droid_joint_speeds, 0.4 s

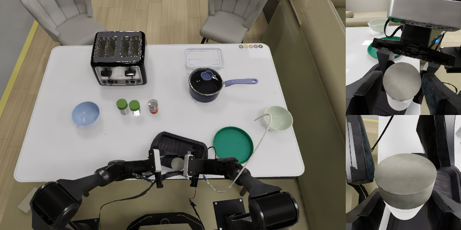R joints 6 87 -25 -89 -46 26, 228 -94 83, 23 76 -60, 97 -14 20, 45. L joints -44 101 -40 57 -50 -23, 219 -74 132, 11 -94 -32, -99 -8 -11, 48. Camera 5 -46 975, 45 -3 -89, -6 -100 1

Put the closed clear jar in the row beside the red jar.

[0.00, 0.00, 0.00, 0.00, 0.00, 0.00, 1.00, -0.11, -0.12, -0.14, 0.35, 0.47, -0.46, 0.93]
